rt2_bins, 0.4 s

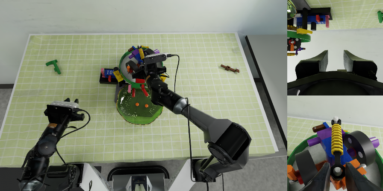R 431 -42 231, 86 16 -49, 19 -98 2, 18. L 265 259 218, 89 -15 -42, 17 99 0, 28. Camera -3 1 868, 41 -4 -91, -4 -100 3

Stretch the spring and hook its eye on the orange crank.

0 129 128 136 126 141 129 255 128 128 128 128 128 128 183
